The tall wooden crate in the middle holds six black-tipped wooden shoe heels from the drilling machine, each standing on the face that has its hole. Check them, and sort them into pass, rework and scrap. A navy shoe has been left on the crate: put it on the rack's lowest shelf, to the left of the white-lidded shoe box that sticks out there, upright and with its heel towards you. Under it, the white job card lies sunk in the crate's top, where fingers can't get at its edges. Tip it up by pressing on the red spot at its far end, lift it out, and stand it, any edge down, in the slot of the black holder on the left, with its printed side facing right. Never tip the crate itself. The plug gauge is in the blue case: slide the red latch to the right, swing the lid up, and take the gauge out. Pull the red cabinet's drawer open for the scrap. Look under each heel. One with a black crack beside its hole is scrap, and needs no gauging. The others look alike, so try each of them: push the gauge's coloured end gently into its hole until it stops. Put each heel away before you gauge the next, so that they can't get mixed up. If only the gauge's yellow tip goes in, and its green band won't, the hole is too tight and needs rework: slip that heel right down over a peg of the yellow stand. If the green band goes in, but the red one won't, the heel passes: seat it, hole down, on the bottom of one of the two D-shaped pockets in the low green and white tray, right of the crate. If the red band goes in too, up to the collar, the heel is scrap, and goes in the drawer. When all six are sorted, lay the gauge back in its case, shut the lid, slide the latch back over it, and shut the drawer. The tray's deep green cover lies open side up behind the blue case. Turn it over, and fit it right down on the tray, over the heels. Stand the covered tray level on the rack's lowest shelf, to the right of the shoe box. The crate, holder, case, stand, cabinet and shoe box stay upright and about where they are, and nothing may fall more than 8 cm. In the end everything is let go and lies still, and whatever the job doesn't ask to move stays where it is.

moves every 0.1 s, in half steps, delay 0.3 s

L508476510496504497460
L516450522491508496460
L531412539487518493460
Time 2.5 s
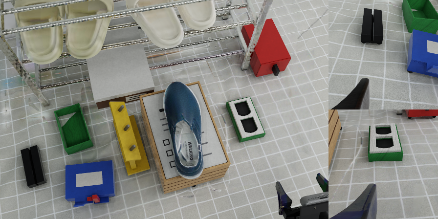C564 R582721310482538591598499520099 L435721277477541588594488531100

L544386552486524487473
L560384564482530486486
L573390572479536485500
L578410576477528491500
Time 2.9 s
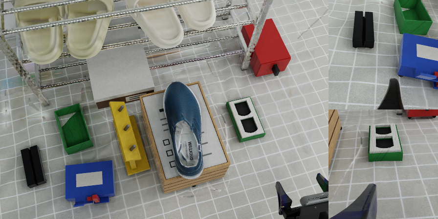C564 R582721310482538591598499520099 L438713280483547587596488525048

L554442554484514497500
L551446560485504501500
L553452560487500503500
L565456561489498504500
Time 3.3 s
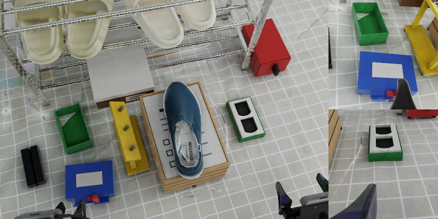C564 R582721310482538591598499520099 L450696291503557582598483508040

L564464554492496507500
L545476538497496505500
L548480535499496506500
L560484537499498506500
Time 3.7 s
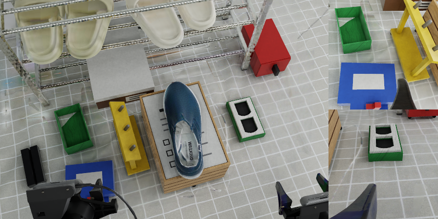C564 R582721310482538591598499520099 L461689301503564577599486507040

L571480541501498506500
L552484533501498506500
L557490528501498506500
L566492526503498505500
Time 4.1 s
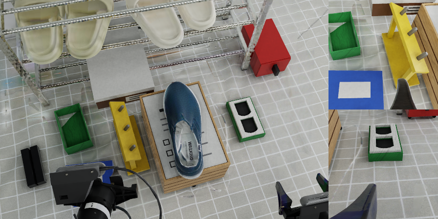C564 R582721310482538591598499520099 L471687307501565576599490507040

L580492527503500505500
L559494521
L562496517503500505500
L569498514503500505500
